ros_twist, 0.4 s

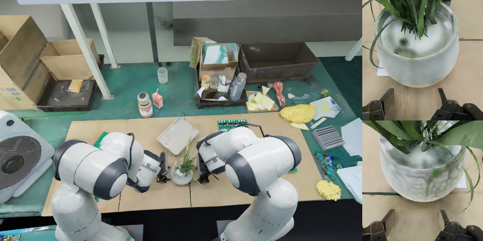R 324 -122 23, 0 50 -87, 100 1 0, 70. L 337 39 29, -1 -53 -85, -100 0 1, 70. Camera -84 -9 1210, 56 -3 -83, -5 -100 0

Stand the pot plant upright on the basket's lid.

right_twist: {linear: {x: 0.001, y: 0.002, z: 0.001}, angular: {x: 0.00, y: 0.00, z: 0.00}}
right_gripper: {position: 0.070}
left_twist: {linear: {x: 0.000, y: -0.001, z: 0.001}, angular: {x: 0.00, y: 0.00, z: 0.00}}
left_gripper: {position: 0.070}
